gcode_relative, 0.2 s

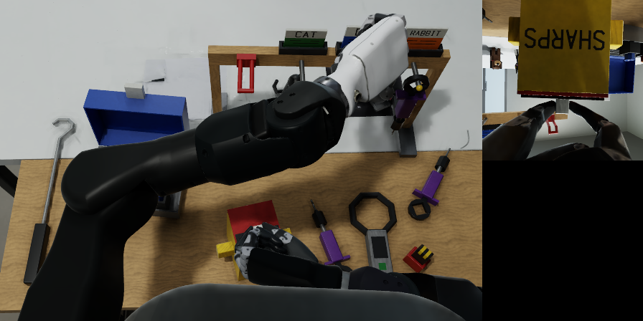R 362 18 136, 90 27 -33, -29 96 -1, 13, tips 8 110 156, 8 145 172, 0 109 113, -18 110 112, -34 114 112. L 576 -112 308, 78 6 -62, 27 -93 24, 36, tips 15 89 167, 17 148 174, 13 100 115, 31 105 113, 47 106 109. Camera 103 25 872, 45 3 -89, 7 -100 0

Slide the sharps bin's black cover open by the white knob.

T1 G91 G1 X1.8 Y-2.4 Z-0.1 A-0.3 B-0.1 C-0.5 S0.0
T2 G91 G1 X0.0 Y0.0 Z0.0 A0.0 B0.0 C0.0 S42.2
